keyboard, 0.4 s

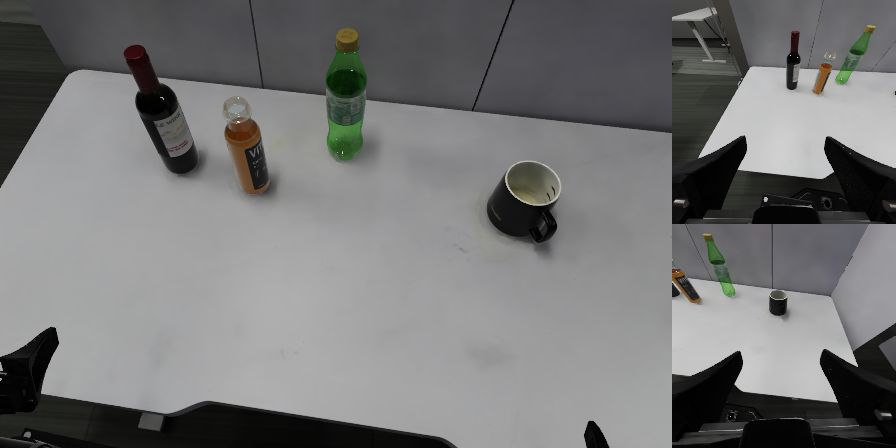R 283 467 51, 6 51 86, 100 -6 -4, 99. L -331 463 143, 6 59 81, 100 0 -7, 99. Camera 689, 0 86 50, 100 0 0

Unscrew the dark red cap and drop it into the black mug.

R> d4 r2 w42 i2 L> d5 r7 w24 k1 x29
